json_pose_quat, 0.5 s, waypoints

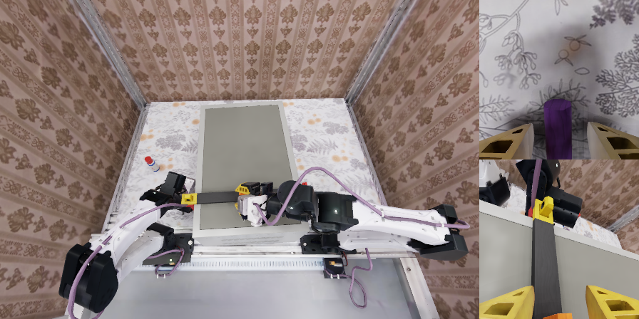R 87 21 289, 30 88 -37, 83 -5 56, 36. L 168 249 14, 30 -10 -95, -29 -96 1, 36. Camera -108 3 845, 50 3 -87, 0 -100 -3
{"right": {"position": [0.087, 0.021, 0.289], "rotation": [0.167, -0.485, -0.670, -0.536], "gripper": 0.036}, "left": {"position": [0.168, 0.249, 0.014], "rotation": [0.029, 0.977, -0.141, 0.158], "gripper": 0.036}}

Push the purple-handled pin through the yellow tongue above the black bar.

{"right": {"rotation": [0.167, -0.486, -0.672, -0.533]}, "left": {"position": [0.171, 0.249, 0.016], "rotation": [0.030, 0.975, -0.139, 0.169]}}
